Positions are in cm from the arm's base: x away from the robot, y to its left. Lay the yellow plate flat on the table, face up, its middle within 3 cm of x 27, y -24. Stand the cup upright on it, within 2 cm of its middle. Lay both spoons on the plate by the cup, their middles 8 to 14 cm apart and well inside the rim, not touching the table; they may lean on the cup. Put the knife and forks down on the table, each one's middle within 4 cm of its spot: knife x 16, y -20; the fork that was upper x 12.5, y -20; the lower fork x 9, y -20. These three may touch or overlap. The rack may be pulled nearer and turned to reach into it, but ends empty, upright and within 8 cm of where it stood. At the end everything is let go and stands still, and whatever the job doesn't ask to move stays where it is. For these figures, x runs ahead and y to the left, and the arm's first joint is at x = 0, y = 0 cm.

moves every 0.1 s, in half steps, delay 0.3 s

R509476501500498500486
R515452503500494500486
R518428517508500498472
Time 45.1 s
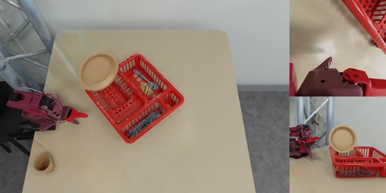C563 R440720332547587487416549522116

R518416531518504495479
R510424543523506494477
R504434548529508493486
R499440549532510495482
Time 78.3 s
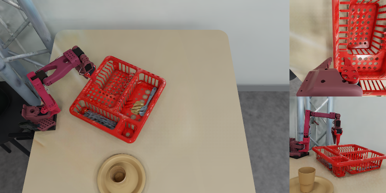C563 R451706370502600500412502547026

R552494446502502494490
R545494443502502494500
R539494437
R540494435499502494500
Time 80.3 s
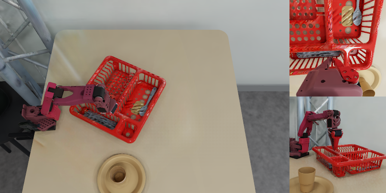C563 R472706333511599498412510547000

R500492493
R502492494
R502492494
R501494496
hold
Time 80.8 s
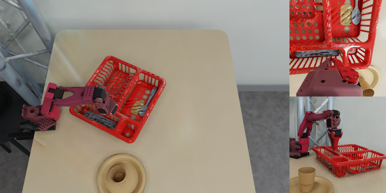C563 R472705332511599498412511547000

hold
hold
hold
hold
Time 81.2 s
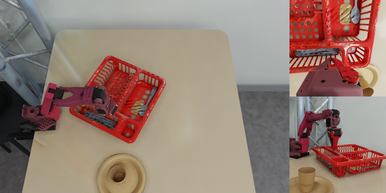C563 R472705332512599498413511547000

R506524499501500506500
R508550498501500513500
R507564497502498516500
R507564497501498513500
R502550501502500508500
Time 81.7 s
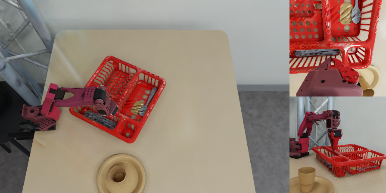C563 R472710332506600498412506547000

R498538503
R491528511
R486522517
R482508520
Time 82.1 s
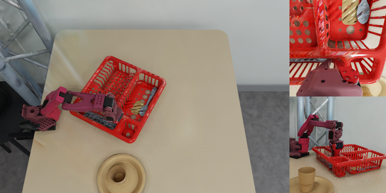C563 R474720331501600499411501546000

R476498522
R473498523
R473500523
R475488520
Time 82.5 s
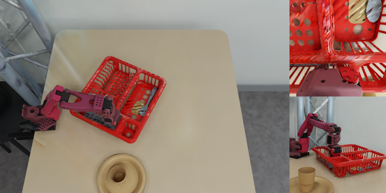C563 R470723333500600499411500547000

R477474516501498503500
R490452512499498497500
R500436512500498493500
R503458509500500493500
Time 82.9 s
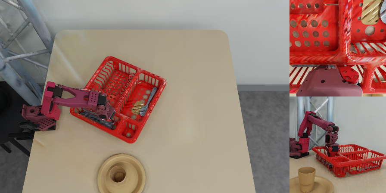C563 R464721336497600499411498546000

R507482507499500490500
R503492507499498494500
R504492508499498494500
R504492505499498494500
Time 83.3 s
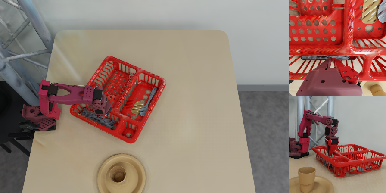C563 R464715337497600499411498546000

R504492505499498494500
R502494504
R501496503
hold
hold
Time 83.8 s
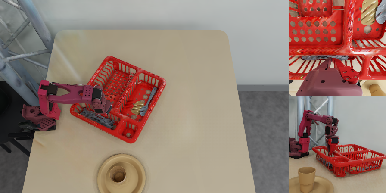C563 R464714337499600499411500545000

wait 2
R498502489500500507514
R494504480500500514513
R493506471503500521535
R490512467504500527527
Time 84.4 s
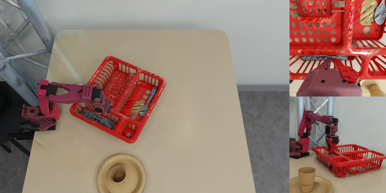C563 R464714337499600499411500545003

R493524474505500525517
R495538482505500522500
R496548488503500521500
R499550490503500517500
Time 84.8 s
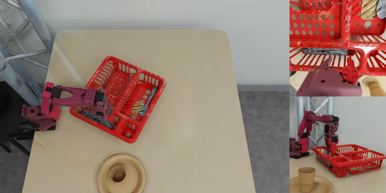C563 R464713333489599500411490544037

R496544492503502514500
R492536495502502511500
R497524493501504506489
R498516492501504506489
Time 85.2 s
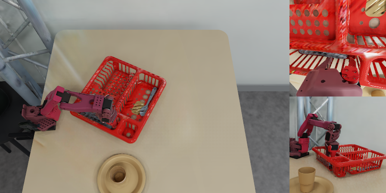C563 R463721332478598502412479544038

R497512493499506504488
R496512495499508504493
R490504501500506507495
R485494505500504507500
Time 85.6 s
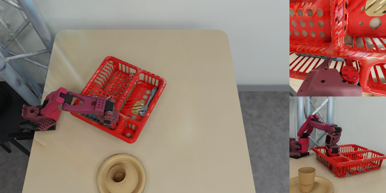C563 R465723332479598502412480544026

R486488503499502504489
R486484503499504504490
R487480501499506502493
R486480503498504499500
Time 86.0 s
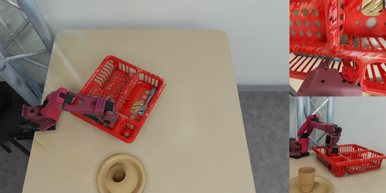C563 R464721332478598502414480547017

R487478506498504499500
R486478507498504496500
R483476508
R480476508499500497500
